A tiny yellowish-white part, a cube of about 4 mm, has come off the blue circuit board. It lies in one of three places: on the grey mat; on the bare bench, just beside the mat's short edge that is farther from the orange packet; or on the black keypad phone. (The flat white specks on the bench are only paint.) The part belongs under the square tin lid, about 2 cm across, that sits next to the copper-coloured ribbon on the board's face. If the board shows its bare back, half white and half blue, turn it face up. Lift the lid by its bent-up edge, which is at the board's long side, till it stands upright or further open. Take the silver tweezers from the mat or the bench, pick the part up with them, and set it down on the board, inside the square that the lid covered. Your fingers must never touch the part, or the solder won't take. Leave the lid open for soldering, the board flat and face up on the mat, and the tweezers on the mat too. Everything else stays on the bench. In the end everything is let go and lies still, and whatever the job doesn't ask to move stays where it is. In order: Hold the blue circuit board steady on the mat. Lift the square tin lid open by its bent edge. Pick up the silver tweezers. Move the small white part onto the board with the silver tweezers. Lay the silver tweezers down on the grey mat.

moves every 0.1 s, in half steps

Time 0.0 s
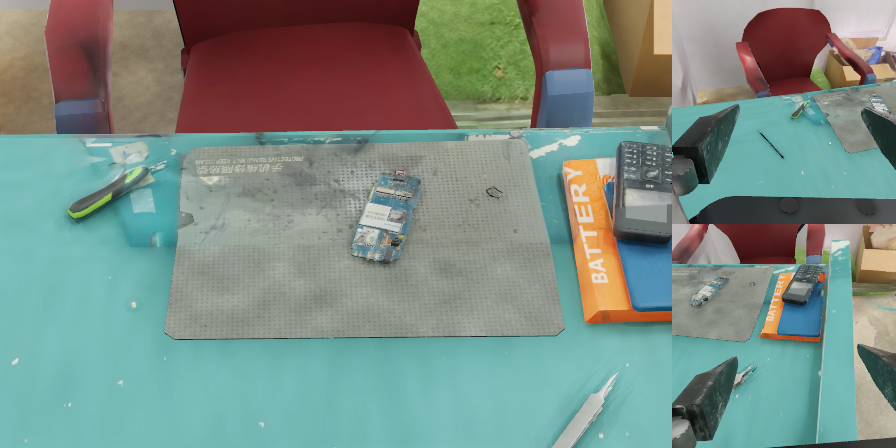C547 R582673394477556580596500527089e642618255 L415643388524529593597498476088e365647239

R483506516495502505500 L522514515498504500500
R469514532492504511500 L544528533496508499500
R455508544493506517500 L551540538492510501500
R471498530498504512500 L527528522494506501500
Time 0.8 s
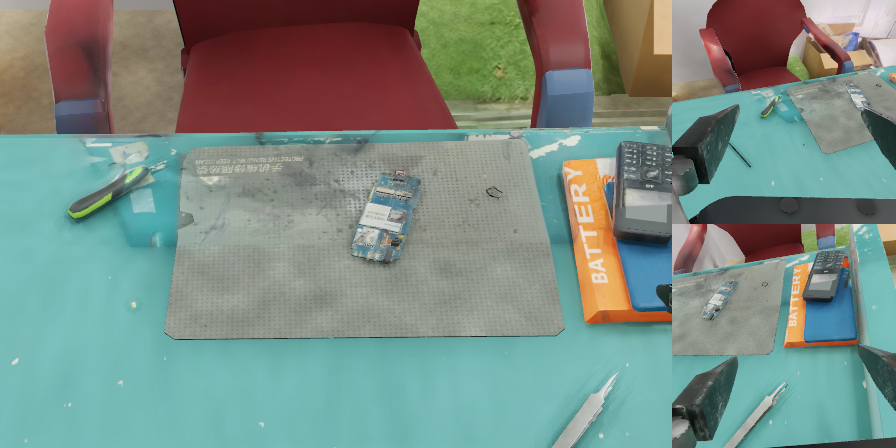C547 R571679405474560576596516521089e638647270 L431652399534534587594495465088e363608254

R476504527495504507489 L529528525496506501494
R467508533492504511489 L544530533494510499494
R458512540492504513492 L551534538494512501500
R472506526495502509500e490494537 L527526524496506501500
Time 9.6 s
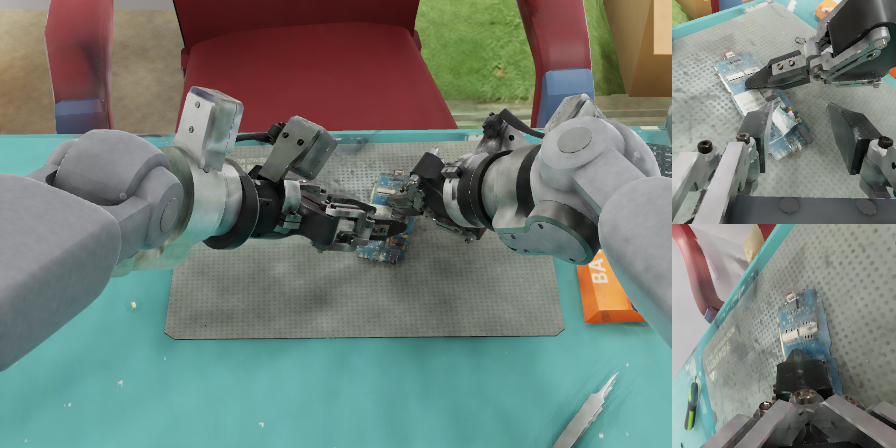C547 R512714462451565558568570479000e581646334 L513705447571554546565476428041e428629335

R503522490 L504498499
R503522490
R503520490
R504492488497500495500 L492488487497498493500
R506462487495502493500 L484478473494498487500
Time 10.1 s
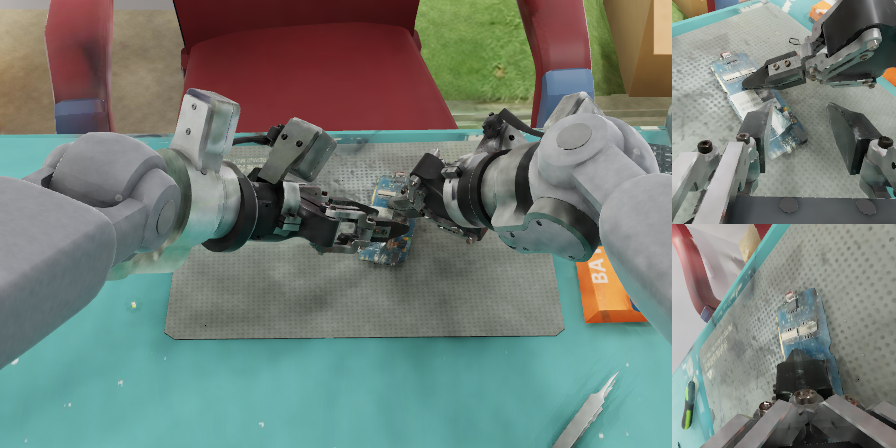C547 R513714461453568557570568477000e582645334 L512704445572553545564473428041e425629335

R503434490497502493500 L476474470492496485500
R496444499 L489482480496498489500
R509460479501504494500 L508486475496498487500
R529474454496510485500 L517484468491496478500
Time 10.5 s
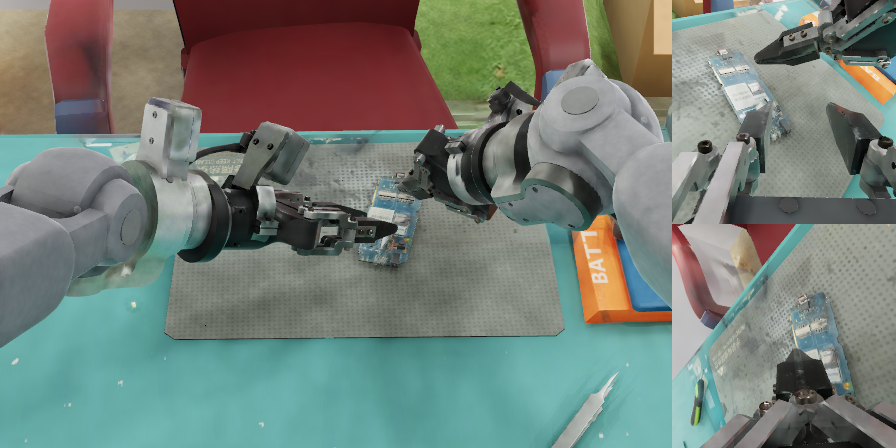C547 R515706459457570557572565474000e586641333 L511700441575548545563466430041e418627332

R528462446496508485500e554498476 L514486464489494476500
R525466443496506485514e548506475 L516490464489494478495
R526480437496508487508 L520490463489496478495
R530492434496508487506 L519488464489496476500
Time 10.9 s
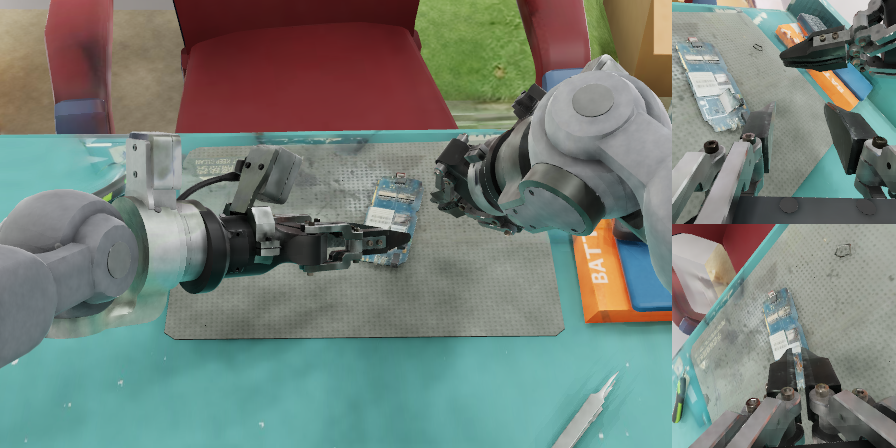C547 R524700446472577558577554465008e597640328 L514696433582537544558448437037e411630329

R516496458497504491500 L511496477494496487500
R516494458497504491507 L509496477494496487495
R530492446496508487508e527508482 L514486472491494480495
R536488437496508485506e530508478 L513490468489494478500e481504489
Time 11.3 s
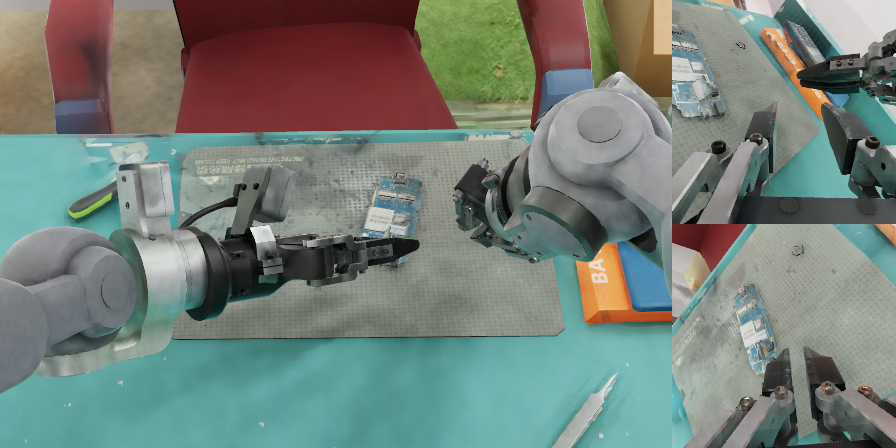C547 R530699436482581557579546460013e603640324 L516694429584529546553438442033e407633327

R514494460497504493500 L511494477494498485500e494494497
R516496460497504491510 L510498475494498487500
R532494446496510485510 L510490475491494482500
R535490439496510483507 L513490466489494478500
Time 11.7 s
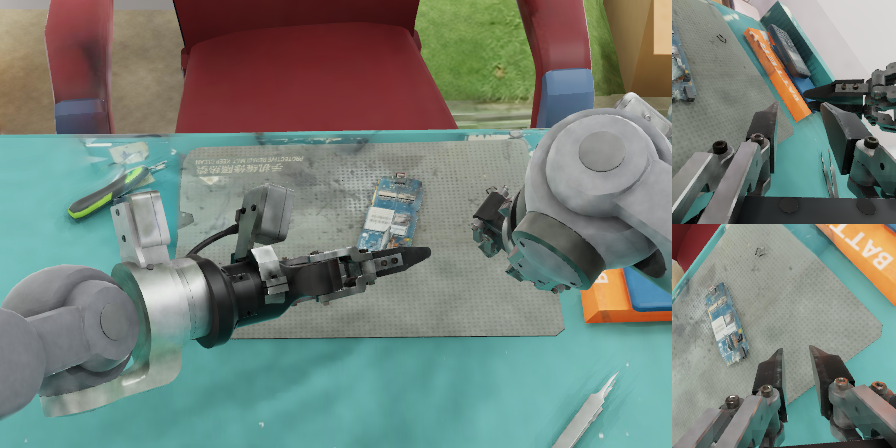C547 R536697426493583555580538453022e607639322 L518691424586521547546429447032e404633326

R518492462497504491500 L509494477494498487500
R520492463497504491510 L509496477494498487500e496498497
R534492446496508485510 L510486475491494480500e494498497
R535488439496508483507 L511494465489496480500
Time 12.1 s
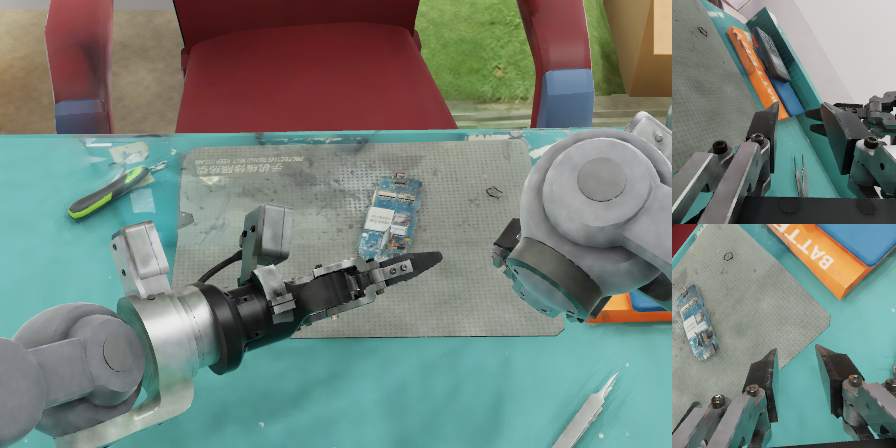C547 R542696418502585553580531449030e610637320 L520689420586514549540422452032e403634324

R518494462497504491500 L508500477494498487500
R520494463497504491500 L501502490
R534494450496508487500e513464492 Le507482507
R530492450496508485500e513456492 Le509476509
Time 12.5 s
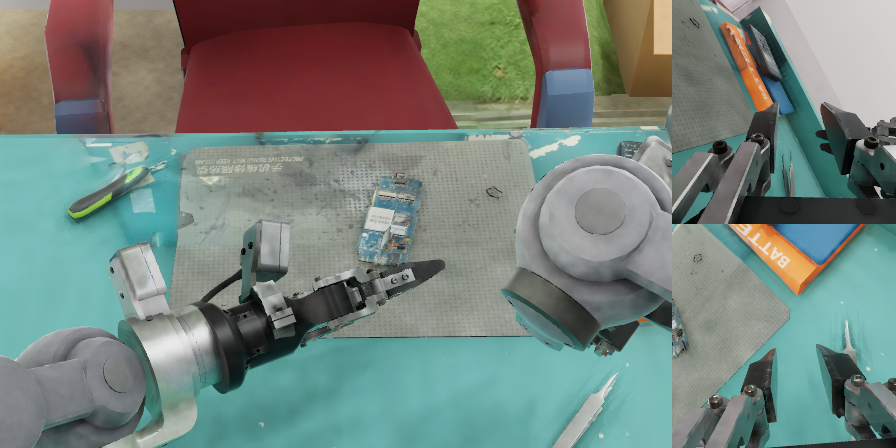C547 R547695408511586550579523444032e613634318 L521688417586509550535418455032e402635324

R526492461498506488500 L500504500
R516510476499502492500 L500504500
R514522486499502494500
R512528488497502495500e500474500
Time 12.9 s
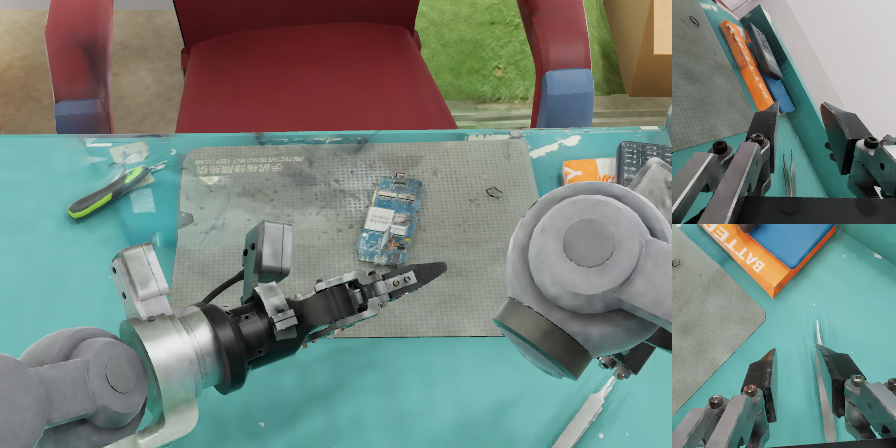C547 R551695403518585550579517441032e614631317 L521689417587510549535418454032e403634324

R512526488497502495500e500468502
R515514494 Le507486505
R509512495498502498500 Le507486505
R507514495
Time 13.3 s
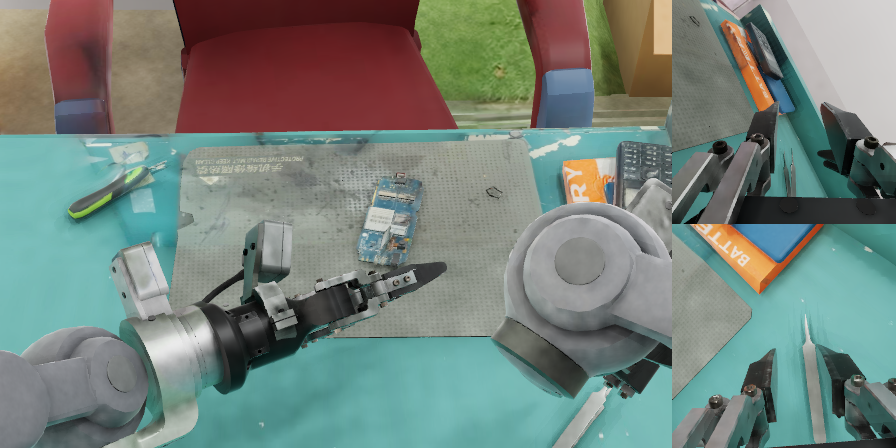C547 R553699401521585548578515440032e614626318 L521689417586510549535418454032e403632325

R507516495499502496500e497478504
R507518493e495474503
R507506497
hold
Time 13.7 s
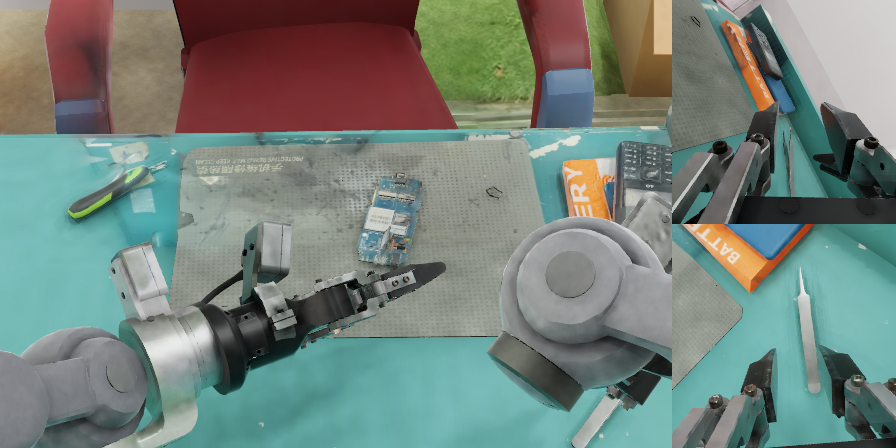C547 R555702400523585547578513439032e613624318 L521689417586510549535418455032e403632325

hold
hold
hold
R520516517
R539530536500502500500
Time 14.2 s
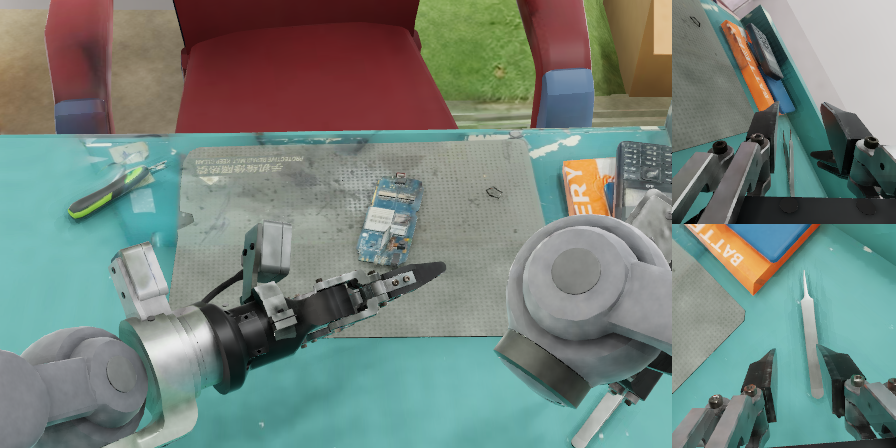C547 R556703403522585548578514440032e614624318 L521689417586510549535418455032e404632325

R551536538500506498500
R542538531
R535538525
R526536516498502500495
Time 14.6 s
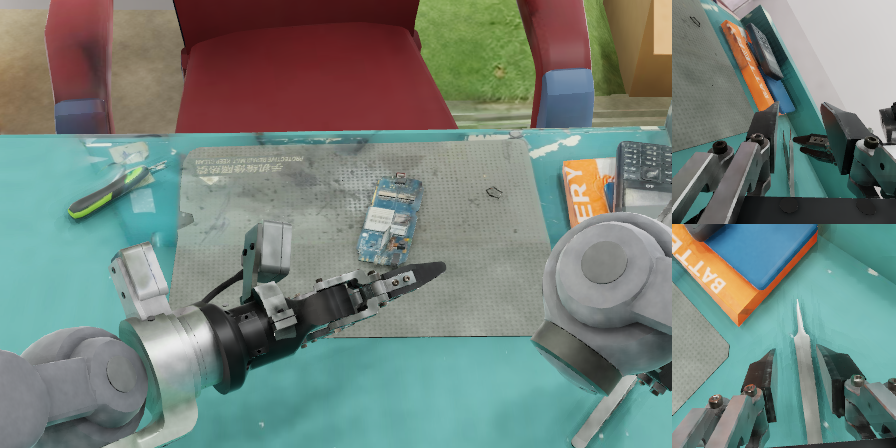C547 R563708409523585548578514438032e614626317 L521689417586510549535418455032e404632325

R515530506498502500495
R506526501
R502524500
R500516500498500500473
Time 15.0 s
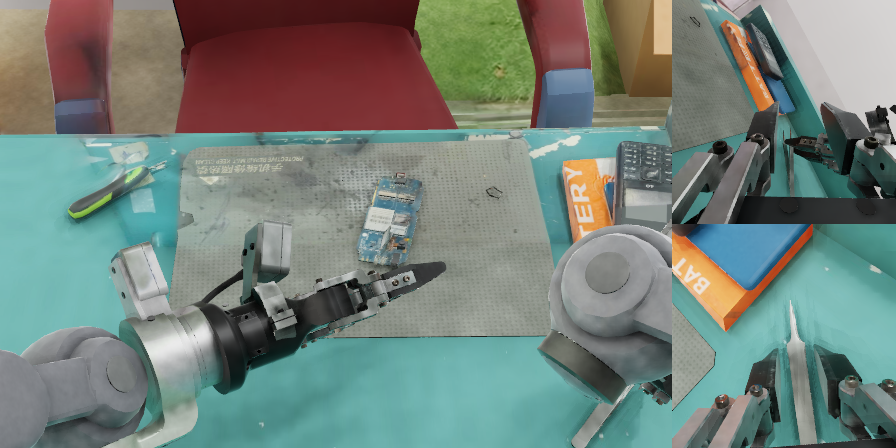C547 R565713410523585547577514438028e614628317 L521689417586510549535418455032e404632325

R500508500500500500473
R500504500500500500483
R500504498500500500489
R500504498500500500489
R500504498498500500489
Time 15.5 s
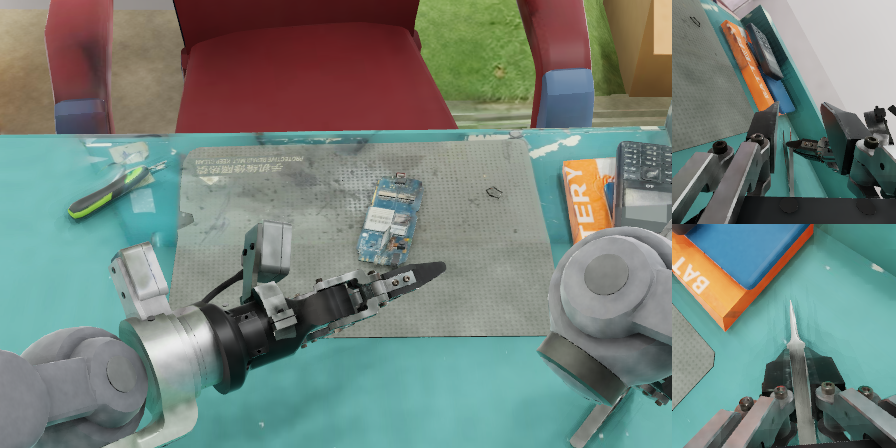C547 R565714410523585547577514438012e615628317 L521689417586510549535418455032e404632325

R498462502507498505490
R495420503514496512490
R475408531523496520490
R454420554529494525490
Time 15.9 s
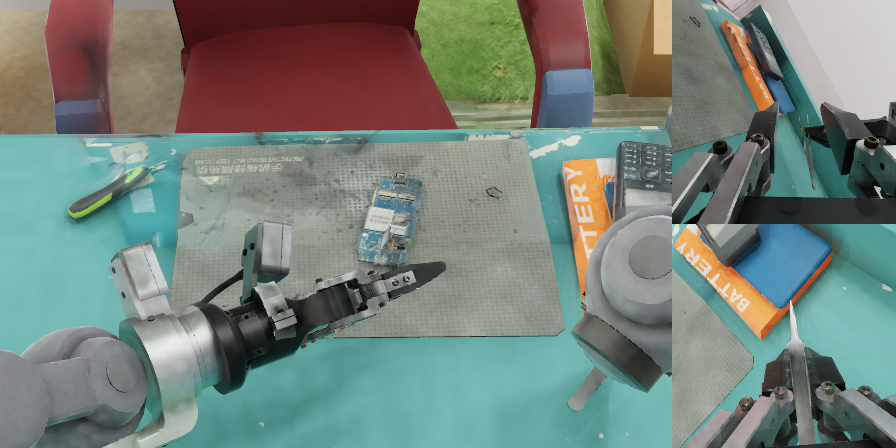C547 R563703412516582555577525441012e619626313 L521689417586510549535418455032e404632325

R445452555525494522490
R452470551522496517490
R455484544518496515490
R453482546518494515490
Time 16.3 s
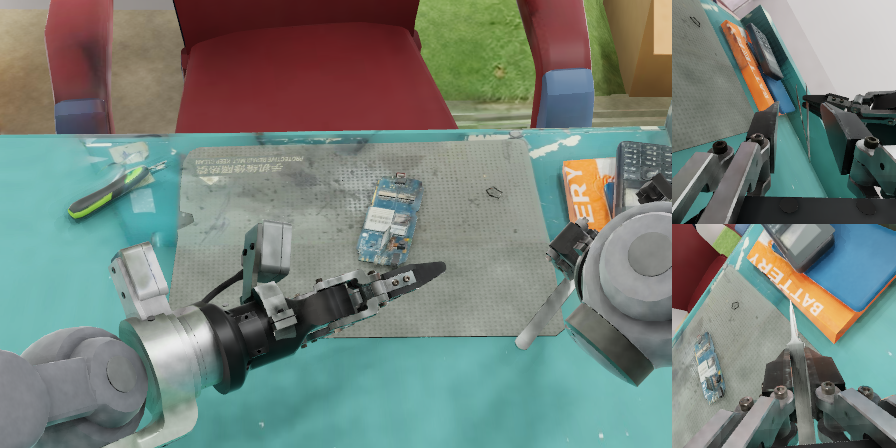C547 R551695424501572570574547451012e619629313 L521689417586510549535418455032e404632325

R455482544518494517490e491532507
R460482538516496515490e491532505
R474492524509500509490
R472492510507498507490
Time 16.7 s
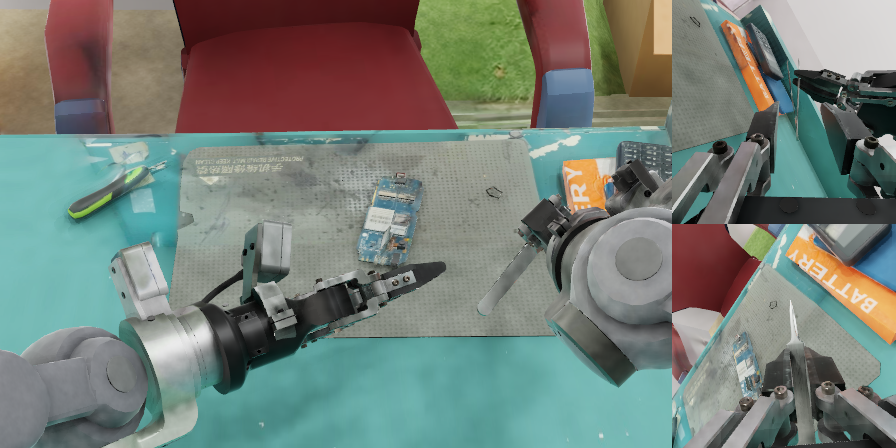C547 R544692431493565576570557458012e617633314 L521689417586510549535418455032e404632325

R469488503509498507490
R470490498507498505490
R474492496505498505490
R478492499505498505490
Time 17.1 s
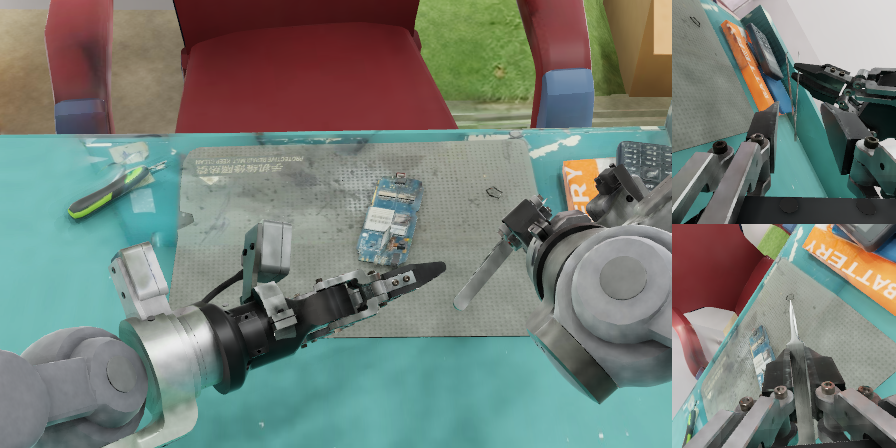C547 R539691431490561579568561461012e617634314 L521689417586510549535418455032e404632325

R482494499
R482494499504498503490
R480492501
R482494499504498503490
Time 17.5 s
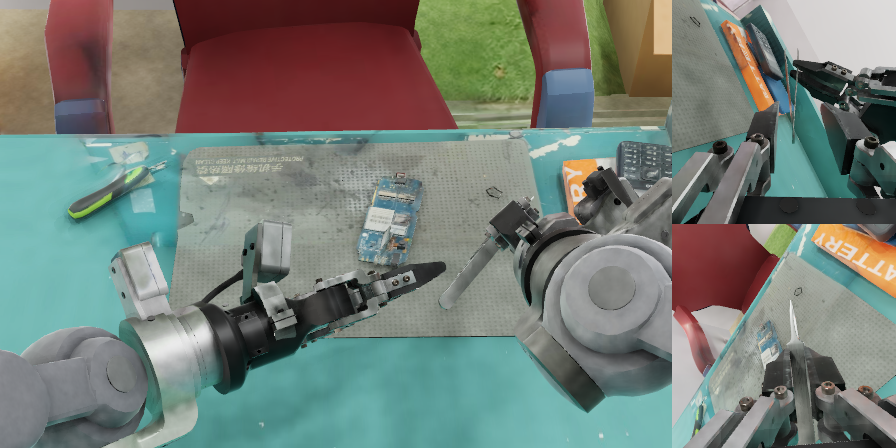C547 R536690431489559580568564463012e616635315 L521689417586510549535418455032e404632325

R486494500
R494496499
R498496502
R498496502
R498496502
R498496502
R498496502
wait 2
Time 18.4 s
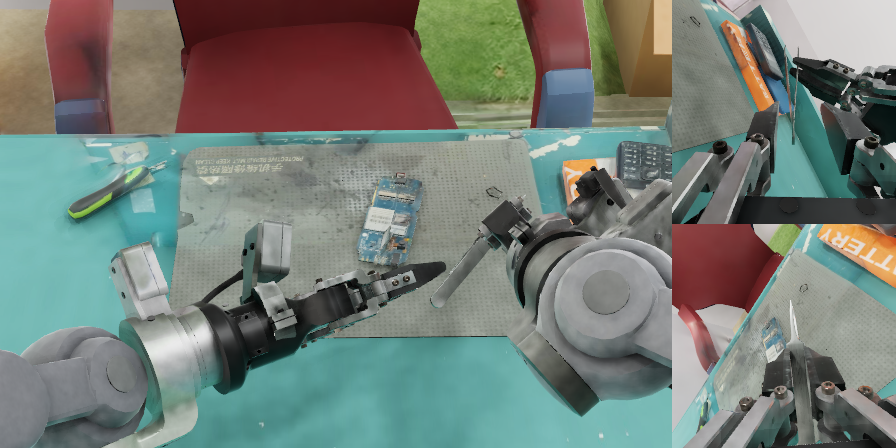C547 R535690430488558580567564464012e616635315 L521689417586510549535418455032e404632326

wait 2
L515506508498500500491
L528508516498500500491
L530510515500500500494
L520508515
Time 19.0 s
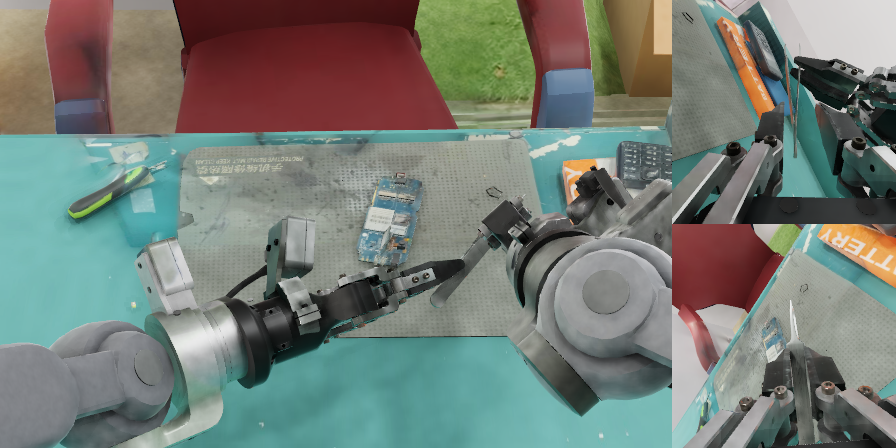C547 R535690431488558580567564464012e616635315 L526690419587510549535418455024e408633328

L514508514
L509504509
L509504507
L511504508
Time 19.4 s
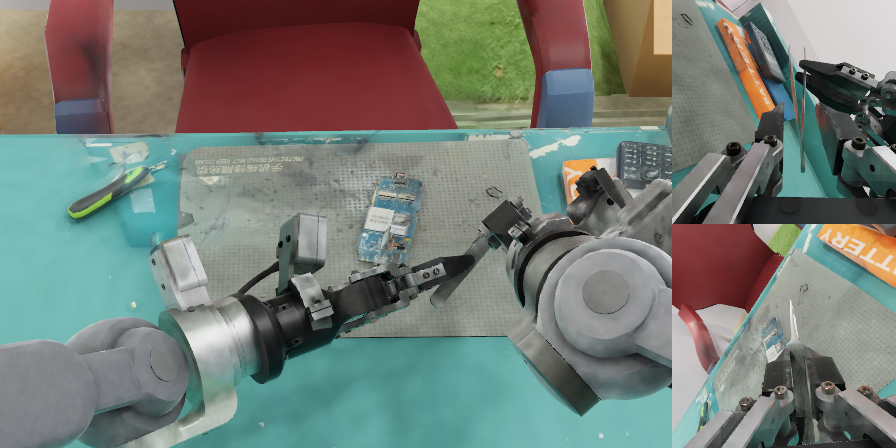C547 R535690431488558580567564464012e616635315 L528691421586510549535418454024e411634329

L513502506
L511502508
L509502507
L505502505498500500485
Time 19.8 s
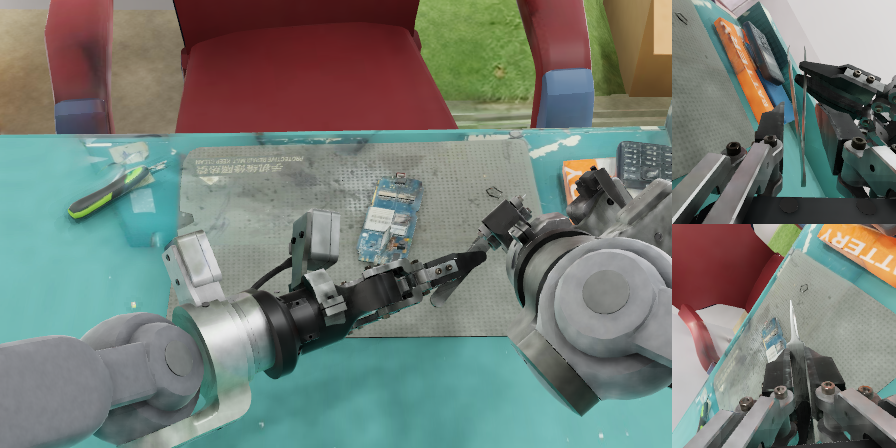C547 R535690431488558580567564464012e616635315 L530691423586510549535418455022e413635330

L502502502498500500485
L500502500498500500489
hold
hold
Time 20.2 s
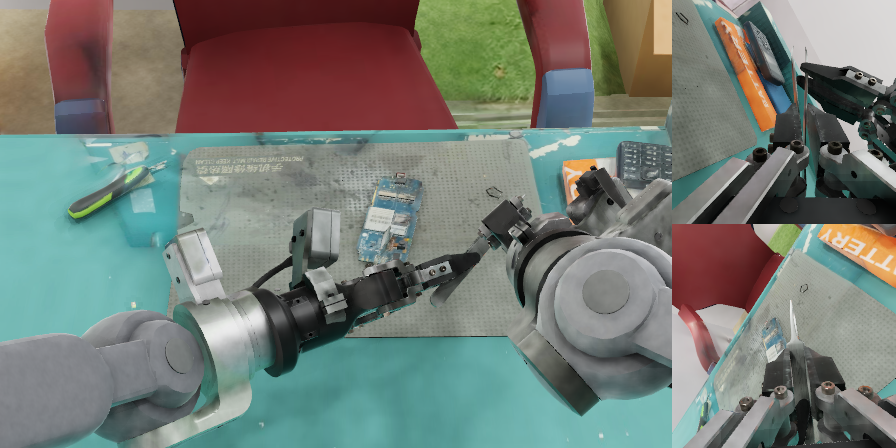C547 R535690431488558580567564464012e616635315 L530691423586510549535418455008e413635330

hold
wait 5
R500500500500500502519
R500500500500500502519
R502500498500500500516
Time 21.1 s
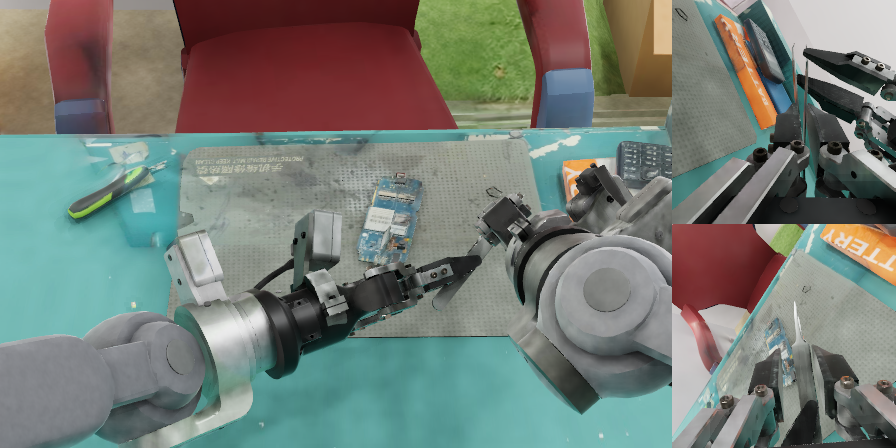C547 R534689431487558581567565464027e616635315 L531691422587510549535418455008e413635330

R503504496500502500506
R500504498
R498504498
R500506498
